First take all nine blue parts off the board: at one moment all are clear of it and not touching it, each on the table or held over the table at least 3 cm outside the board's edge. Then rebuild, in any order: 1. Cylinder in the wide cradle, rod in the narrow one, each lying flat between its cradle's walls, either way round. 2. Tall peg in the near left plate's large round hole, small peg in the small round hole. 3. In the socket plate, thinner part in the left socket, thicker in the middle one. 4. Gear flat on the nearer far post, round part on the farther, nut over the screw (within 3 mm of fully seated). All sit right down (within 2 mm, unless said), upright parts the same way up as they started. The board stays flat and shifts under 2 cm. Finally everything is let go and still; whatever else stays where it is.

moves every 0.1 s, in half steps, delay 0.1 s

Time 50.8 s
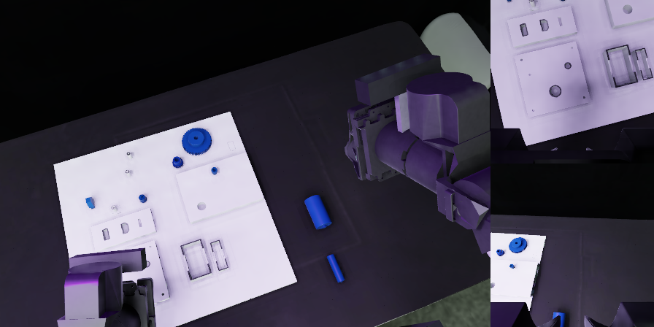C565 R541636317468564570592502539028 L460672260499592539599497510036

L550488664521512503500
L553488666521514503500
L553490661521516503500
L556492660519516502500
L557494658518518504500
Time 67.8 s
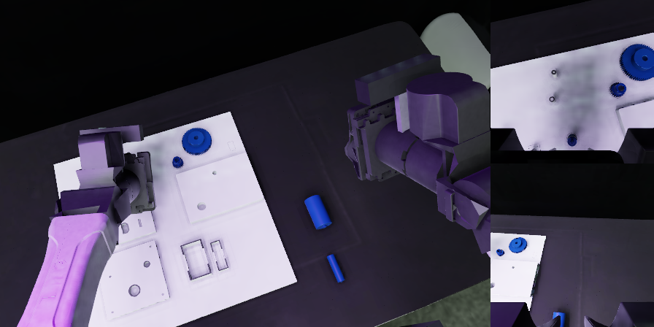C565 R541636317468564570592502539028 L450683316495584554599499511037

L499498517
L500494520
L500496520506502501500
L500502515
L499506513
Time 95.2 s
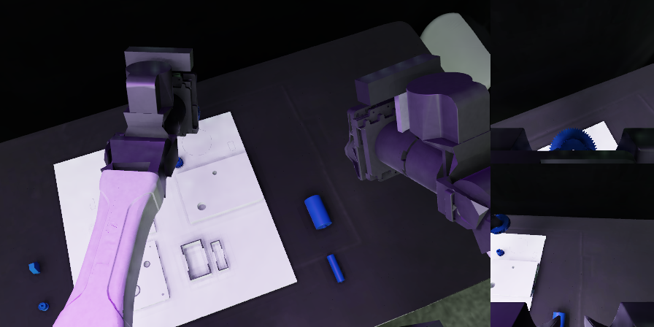C565 R541636317468564570592502539028 L469657349504556583600498497030

L345554421487472500490
L353544427491470500490
L364524432496470498490
L367510436500470500490
L362504436502468501490
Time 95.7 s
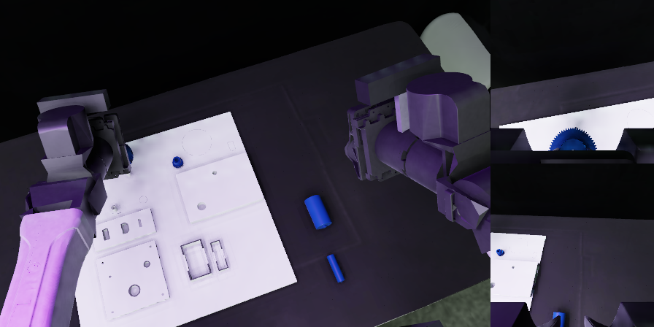C565 R541636317468564570592502539028 L438666331487564576598498518030

L358514434500466500490
L358526430498466499490
L362540427496468498490
L365548424496470498490
L386554436498476499490
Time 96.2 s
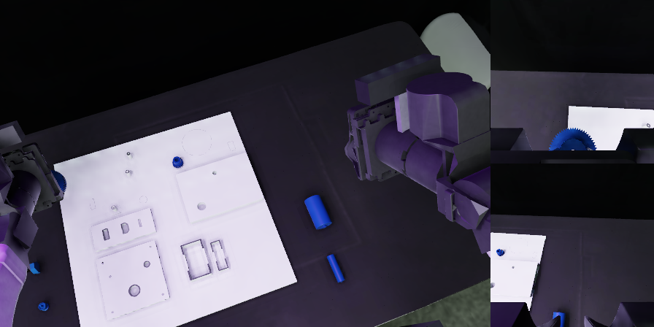C565 R541636317468564570592502539028 L408668317470564571591498540030

L406558450500482500490
L441562470502488501490
L463568485500494500490
L488574497
L496580500496500498490
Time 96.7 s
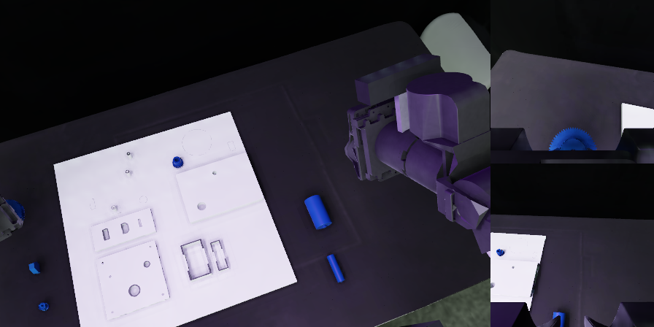C565 R541636317468564570592502539028 L391674307459562567585498553030

L501584498493500497490
L504582495491500496490
L505574494491500496490
L505568494492502494490
L503560493492500494490
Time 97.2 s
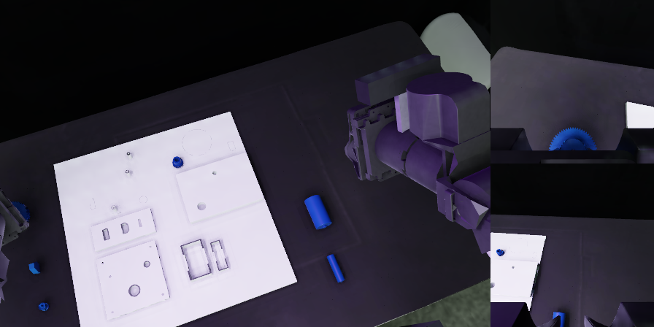C565 R541636317468564570592502539028 L390680308459561568585498553030

L503558493492500494490
L506558492490502493490
L507558490490502493490
L508558488490502493490
L509558491489502495490
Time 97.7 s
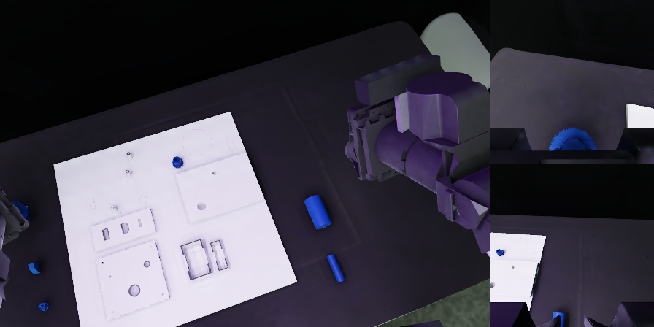C565 R541636317468564570592502539028 L390680309459560568585498553030

L510552489489502495490
L506534492493500497490
L502510496
hold
hold
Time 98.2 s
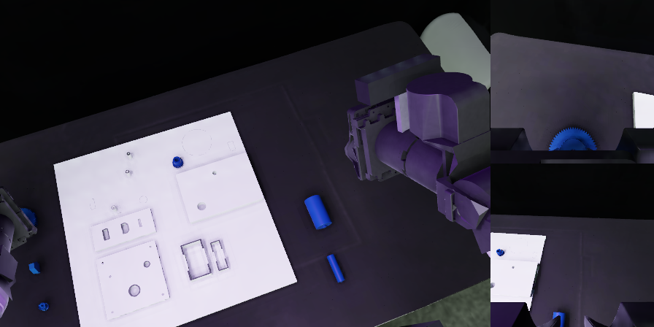C565 R541636317468564570592502539028 L391687307460564566585498553030

L499502497498500499520
L501502498498500499520
L501502498498500499519
hold
hold
hold
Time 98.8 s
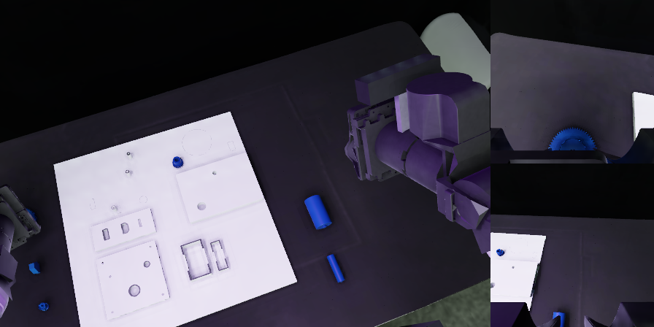C565 R541636317468564570592502539028 L391687307460564566585498553048

hold
hold
L500470500
L500440500502500501500
L502422505504502502500
L507410510507504503500
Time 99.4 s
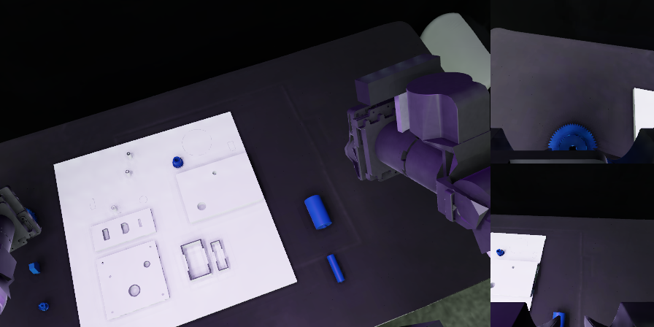C565 R541636317468564570592502539028 L391687306461567564585498553048

L535404520509508504500
L560404532511512505500
L603420548511520505500
L632436557509526504500
L643448558507530503493
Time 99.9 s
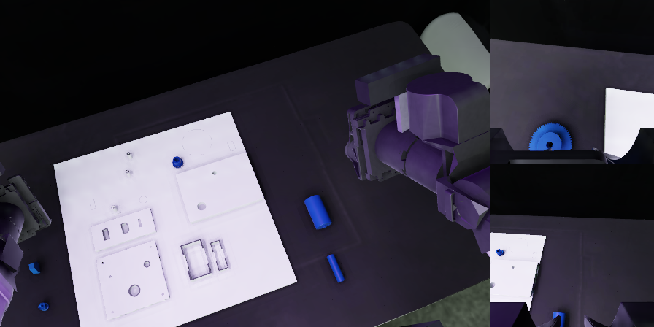C565 R541636317468564570592502539028 L402680310467567566589499545048

L639454551507530503493
L631456545508530502500
L628454548508530502505
L630452552510532502500
L634452558511534501500
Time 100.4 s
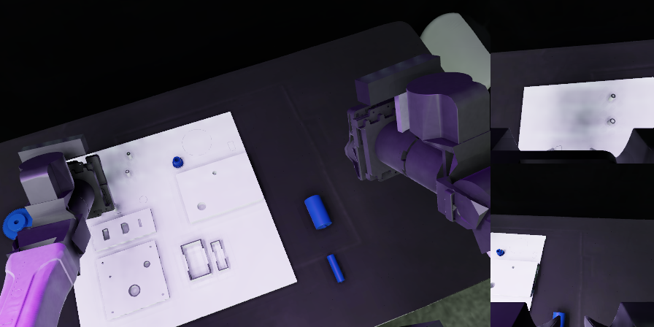C565 R541636317468564570592502539028 L432680320484568571597499524042

L634460558511532501500
L633476555506530501500
L612494543503522499500
L592500534500516500500
L558504522500508500500
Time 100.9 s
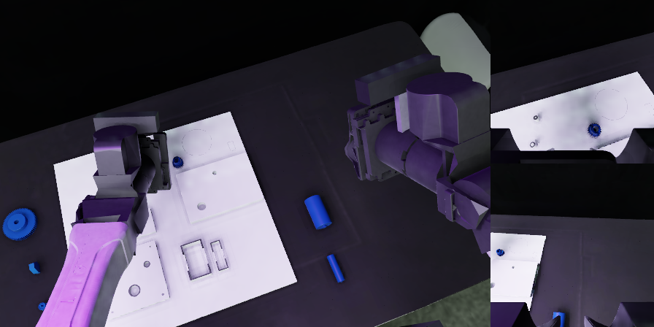C565 R541636317468564570592502539028 L459676330499565576600499502042

L535502519503504499500
L516504514
L507504514
L502498514505498498500
L500492515507498499500
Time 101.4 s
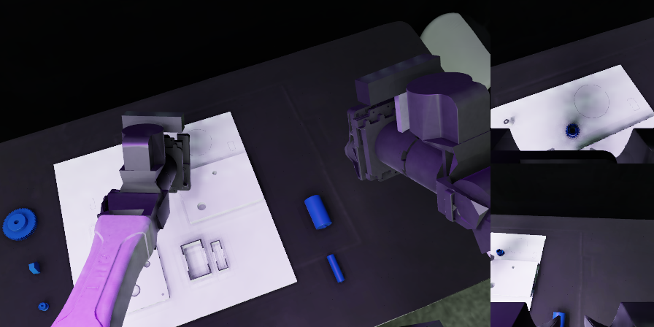C565 R541636317468564570592502539028 L466680331503567574600499497042

L500488515507498499500
L500484515507498499500
L500484515508498497500
L500484515508498497500
L500484515507498499500
L503486512507498499500
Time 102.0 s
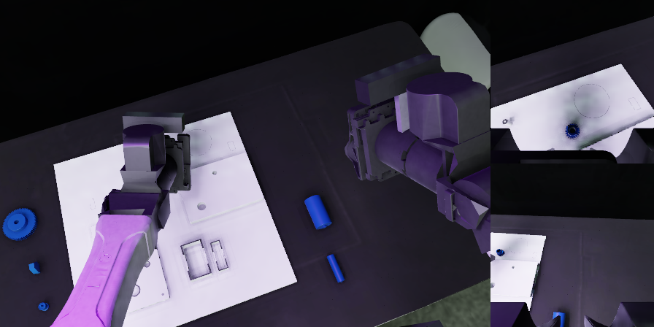C565 R541636317468564570592502539028 L466680332503567574600499497042

L502488510505498498500
L499490506
L498494504
L499496502
hold
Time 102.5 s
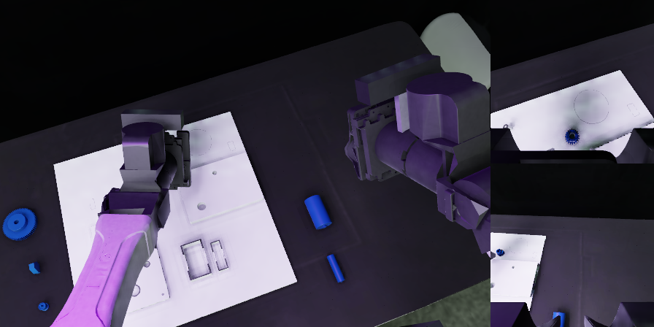C565 R541636317468564570592502539028 L466679333503565576600498498042

hold
hold
L500504515
L499506526
L499510526
L499520513
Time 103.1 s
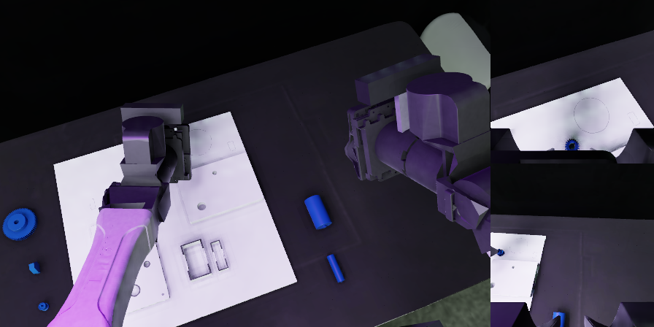C565 R541636317468564570592502539028 L466678337503563578600498498042

L498530504493500501500
L498528499493500501500
L498528495493500501500
L499526493
L500526496
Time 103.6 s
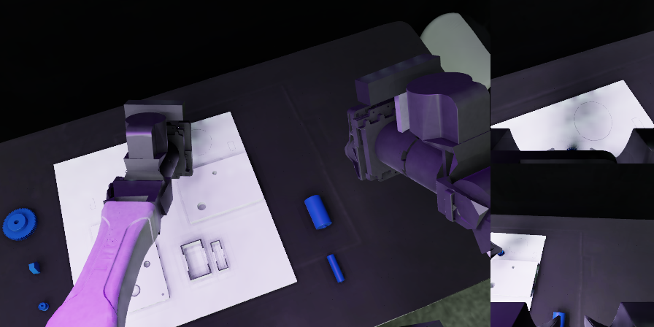C565 R541636317468564570592502539028 L466681339503564577600498498042

L500528496
L499532497
L497528497
L498522495
L499518493
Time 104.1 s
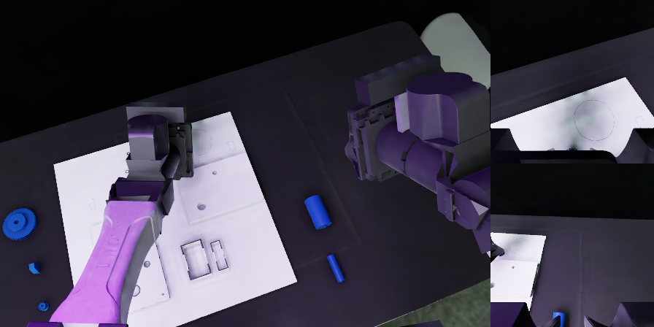C565 R541636317468564570592502539028 L466683340503564577600498498042

L499516493
L497518492
L498518490
L500518491
L500518491
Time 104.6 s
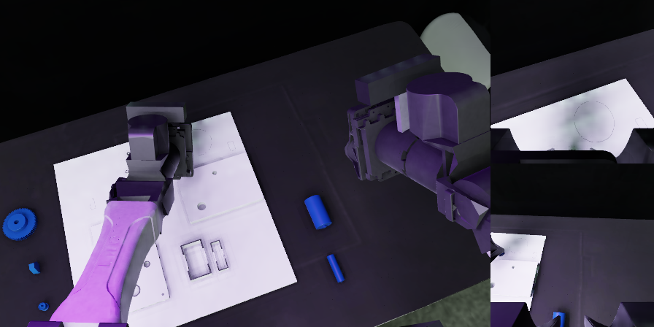C565 R541636317468564570592502539028 L466683340503564577600498498042

L499514493
L498508495
L499502497
hold
hold
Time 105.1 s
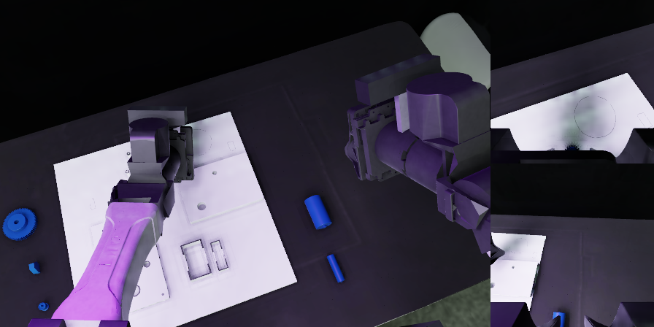C565 R541636317468564570592502539028 L466685339503565576600498498042

hold
L500498500500500500460
L500498500500500500460
L500500500500500500473
L500498500500500500489
L500498500500500500489
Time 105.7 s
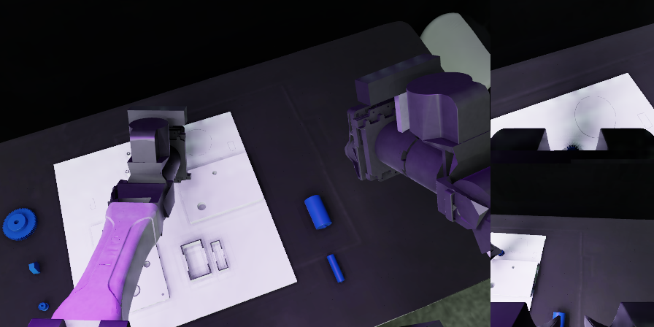C565 R541636317468564570592502539028 L466685339502565576600498498012

L500498500500500500489
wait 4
L500468500
L500438500502500501490
L498416499
L495398502
L478390499509496500490
L461390493511494501490
L415406483509486500490
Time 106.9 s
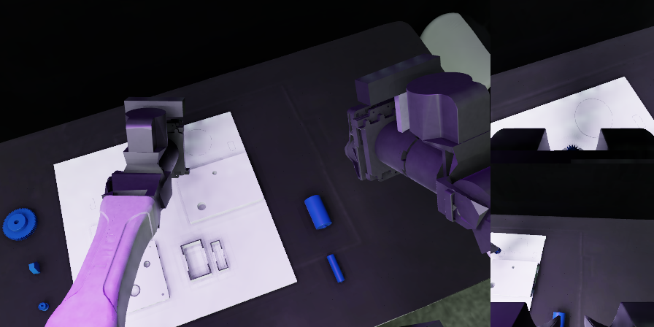C565 R541636317468564570592502539028 L465679338502567574600498499012

L377424476506478501490
L351446470504472500490
L346466462502470501490
L355476457502470501490
L365476459502470501490
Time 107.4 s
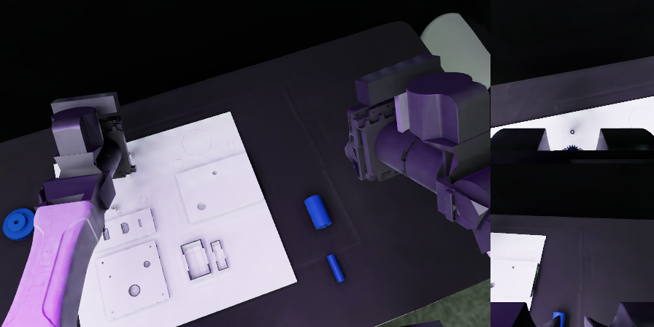C565 R541636317468564570592502539028 L439673334488566574598498517012

L366468462504470502490
L361460467508468502490
L363458467508470502490
L364458470508472502490
L388458481508478502490
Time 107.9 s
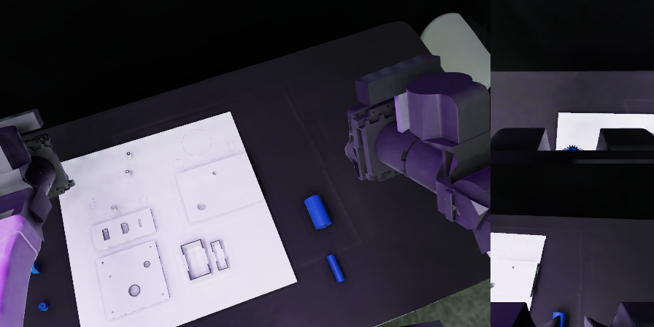C565 R541636317468564570592502539028 L410674325473567569593499538012

L408464488506484501490
L439484494504490500490
L459506494
L484520497
L492518503499500497490
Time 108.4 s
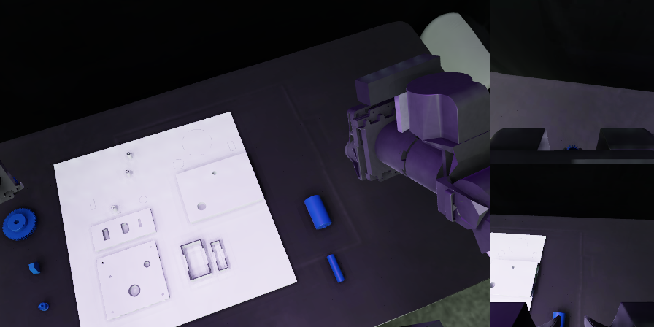C565 R541636317468564570592502539028 L392670322463564567587499549012

L497506505
L501498507
L501496507
L501496507
L501494507
L501496507
L501496507
L501494507
L499494506
L499494506
L499494506
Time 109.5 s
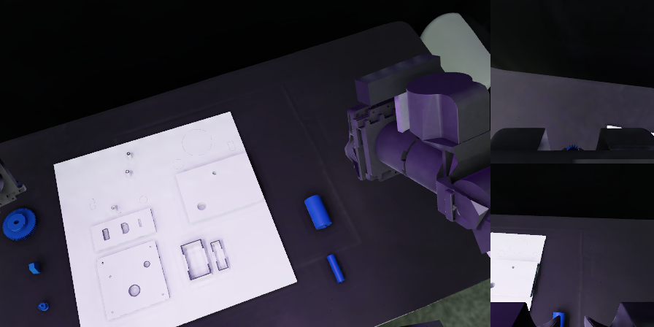C565 R541636317468564570592502539028 L392672322464566566587499548012

L500494504
L499496502
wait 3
L502496501
L502494501
L507490503
L512486503501502503490
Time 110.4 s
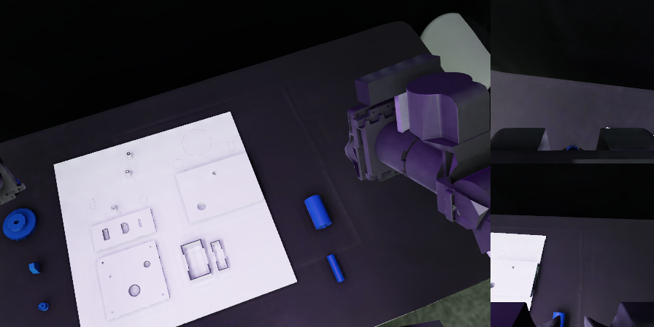C565 R541636317468564570592502539028 L392671322464565567588498548012

L539490511502506501490
L567494518500510500490
L610498529500520500490
L638502535500526500490
L653500536502530501490
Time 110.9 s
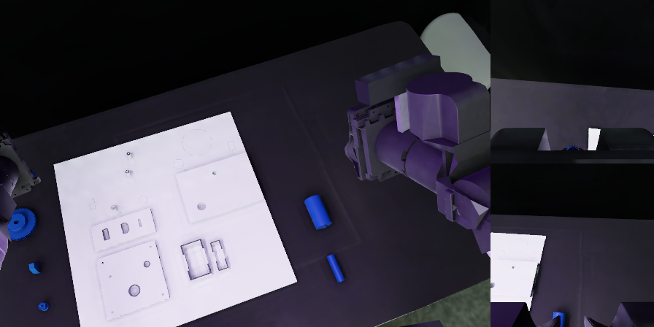C565 R541636317468564570592502539028 L401672327469564570591498542012

L653488536505532503490
L641474534507530503490
L632468535510528502490
L604470528510522502490
L580476522508516502490
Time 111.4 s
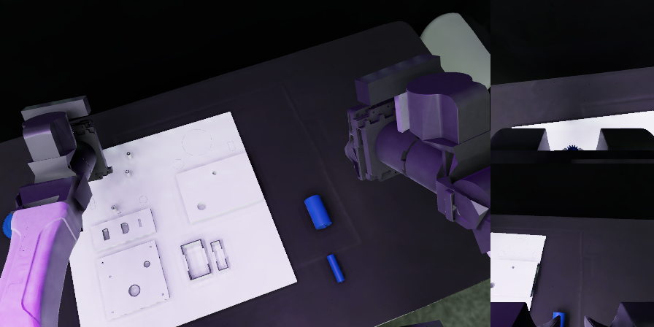C565 R541636317468564570592502539028 L432675336485565575598498521012

L545484512505508503490
L523490506505504503490
L508500502
L500510500
L498516495
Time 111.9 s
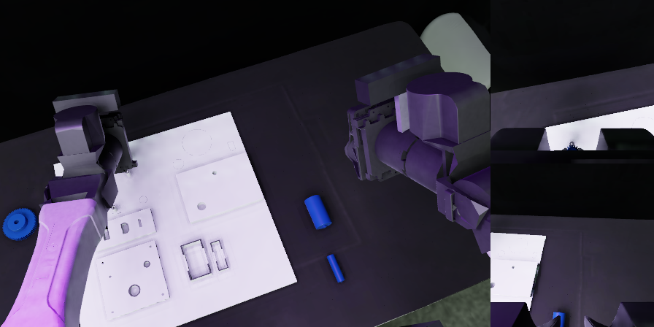C565 R541636317468564570592502539028 L441673339490561578599498515012

L498518490
L499516488
L501516489
L501516487
L500514487
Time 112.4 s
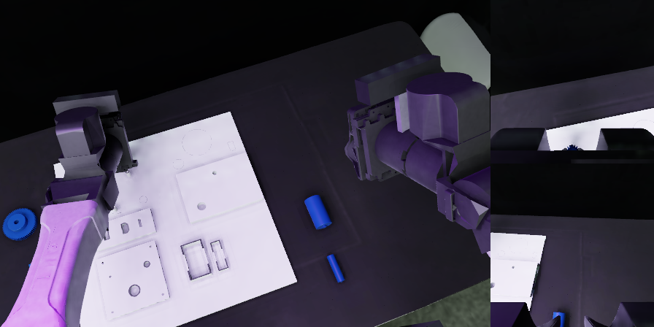C565 R541636317468564570592502539028 L441674340490560579599498515012

L500506491
L499498497
L500492500
L497490501
L497492501
L497492501
L499492502
L497492501
L497492501
L497492501
L500492500
L498490510500500500490
L496486518498500499490
L493490525496500500490
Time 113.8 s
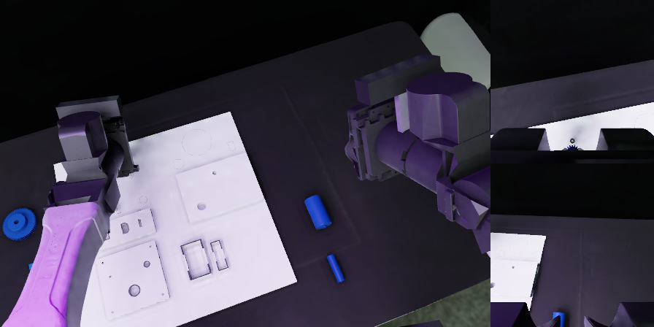C565 R541636317468564570592502539028 L441675339490562578599498515012

L494508528494500499490
L497540512487500499490
L501570494481500498490
L500578485479500497490
L501570489484500497490
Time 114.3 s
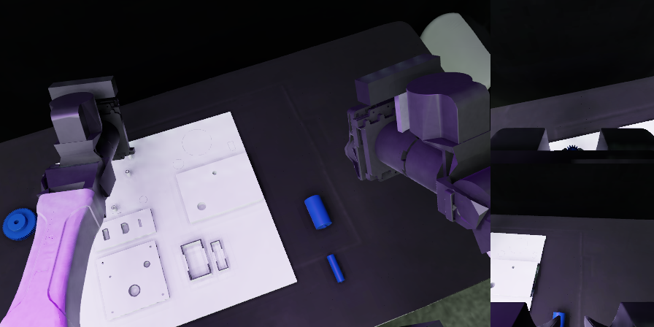C565 R541636317468564570592502539028 L441670344489559580599498514012

L502564492487500499490
L502564492489500499490
L502562492490500498490
L500560491490500498490
L500552496490500498490
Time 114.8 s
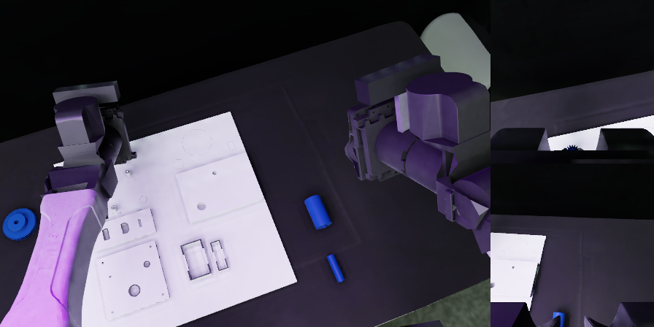C565 R541636317468564570592502539028 L441673343489561579599499515012

L501548498492500498490
L501546498492500498490
L501544498492500498490
L501538498494500499490
L501524498
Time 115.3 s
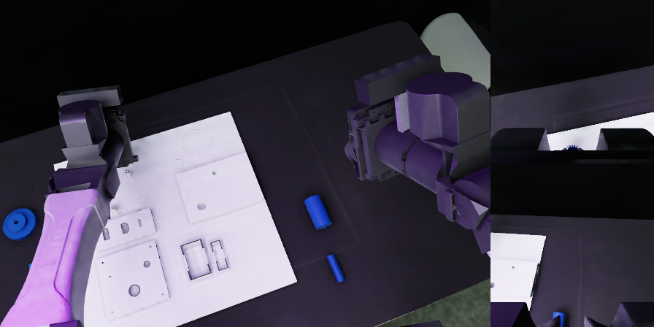C565 R541636317468564570592502539028 L441677343490563577599499515012

L501506498
hold
hold
hold
L500496500
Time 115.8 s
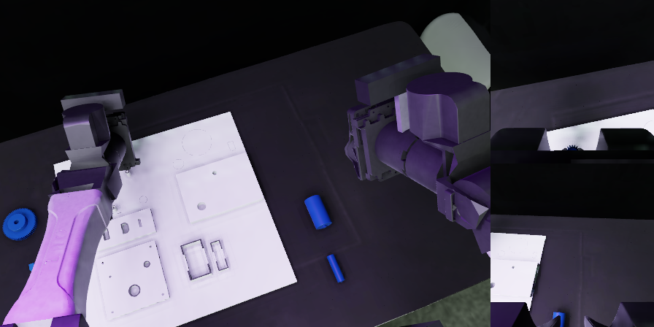C565 R541636317468564570592502539028 L441680342490564576599499515012

L500494500
L500494500
L500494500
L500494500
L500494500
L500500500
L500506500498500499490
L502512501
L502516501496500498490
L502518501
L502518501
L502518501
L502518501
L502518501
L502516501
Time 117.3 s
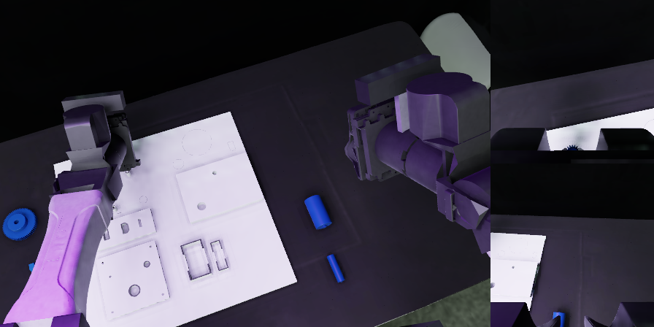C565 R541636317468564570592502539028 L441681342490565576599499515012

L502510501
L501508498
hold
hold
hold
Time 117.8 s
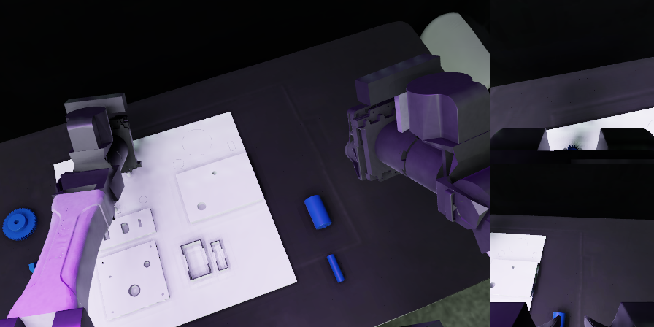C565 R541636317468564570592502539028 L441683343490565575599499515012

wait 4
L501506498
L501510498
L501512498
L501518498
L501524498
L501524498
L501524498
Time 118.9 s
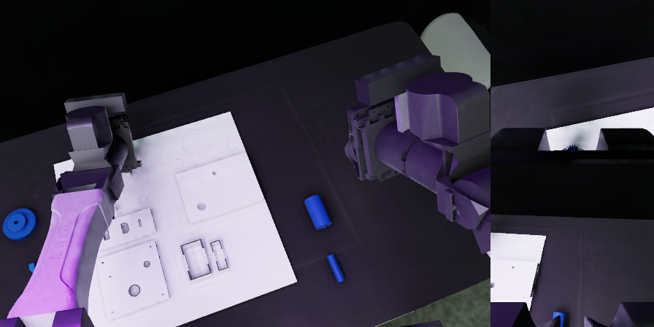C565 R541636317468564570592502539028 L441683343490565575599499515012

L501520498
L501518498
L501516498
L501516498
L501516498
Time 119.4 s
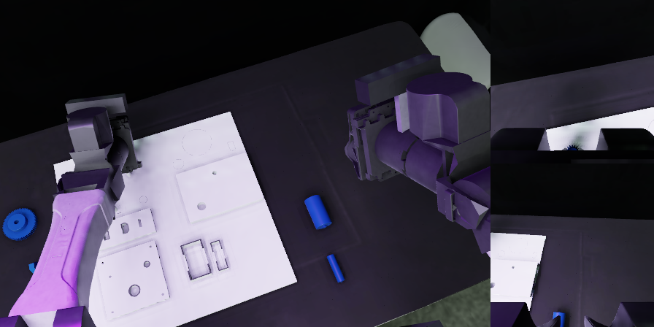C565 R541636317468564570592502539028 L441684343490565575599499515012

L501512498
L501508498
hold
hold
hold
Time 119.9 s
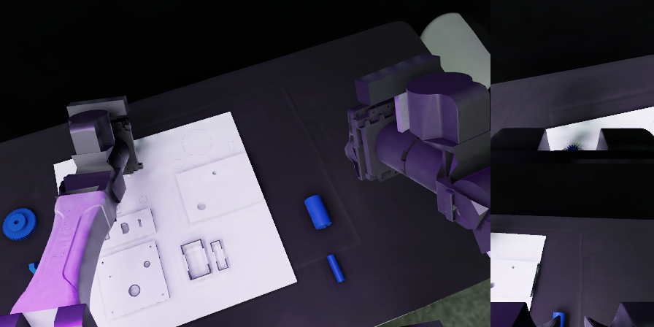C565 R541636317468564570592502539028 L441685343490565575599499515012

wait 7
L501504498497500501515
L501502498497500501515
L499502497498500499514
hold
L498492504
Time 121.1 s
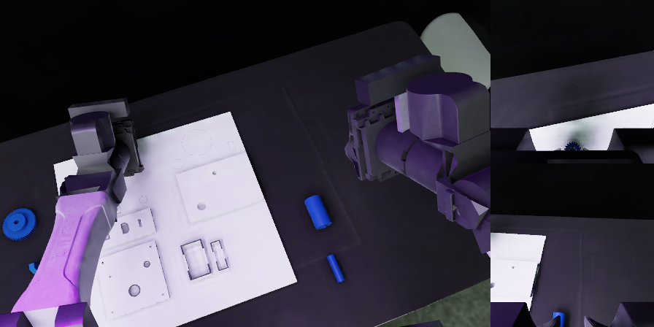C565 R541636317468564570592502539028 L441687342490567574599498515025

L499488506
L499488506
L499454506
L500420509506500501500
L495388506510498502500
L492360507516498503500
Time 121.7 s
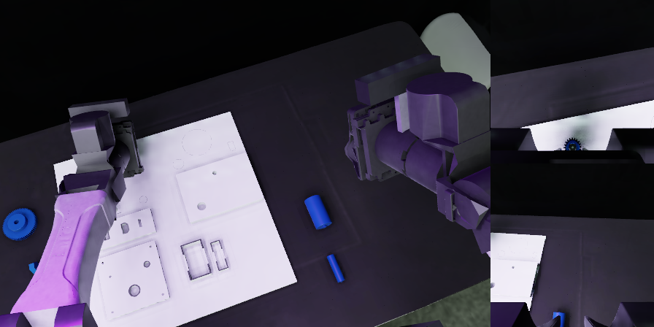C565 R541636317468564570592502539028 L441686341490568573599498515025

L468360479516494503500
L446360455518488504500
L410390423516480503500
L386430399510472502500
L375462394508468502534
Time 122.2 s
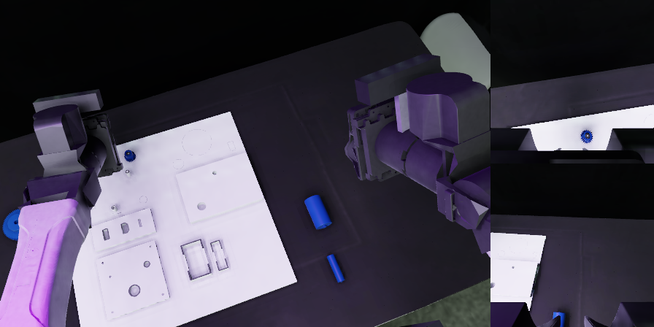C565 R541636317468564570592502539028 L433671333485566574598498521025

L377476399507466503534
L382478403511466505521
L384472407513468506500
L392474419516472508500
L398478431515474509500
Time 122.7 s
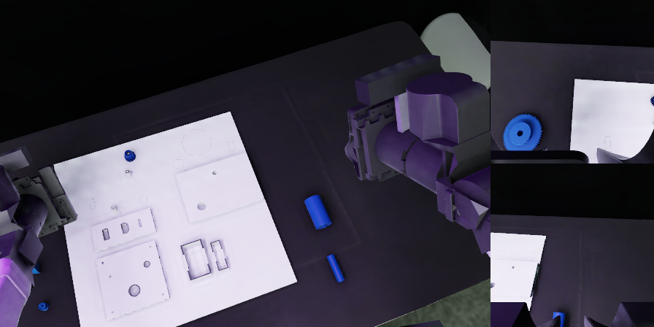C565 R541636317468564570592502539028 L410677307471571564591498542059

L424486458517484510500
L448492478515490509500
L471486500516496512500
L483482514516500512500
L487474518516502512500
